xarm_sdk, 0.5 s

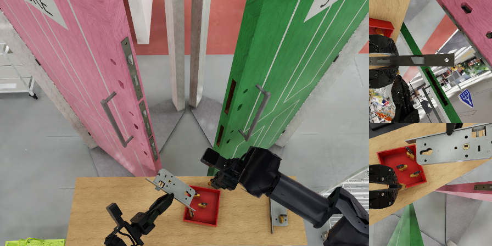R 443 -123 38, 14 28 -95, 88 -48 -1, 6. L 393 47 43, 69 -69 -22, -23 -50 83, 20. Camera 149 -3 1148, 44 -1 -90, -4 -100 0
right.set_servo_cartesian([443.5, -123.0, 37.6, -179.2, -18.2, 61.1])
right.set_gripper_position(55)
left.set_servo_cartesian([392.7, 46.9, 43.2, 104.8, -30.6, 37.6])
left.set_gripper_position(182)

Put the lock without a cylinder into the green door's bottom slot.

right.set_servo_cartesian([418.5, -117.2, -63.7, -179.7, -9.5, 56.3])
right.set_gripper_position(0)
left.set_servo_cartesian([383.9, 83.0, 53.8, 107.6, -38.8, 33.3])
left.set_gripper_position(0)
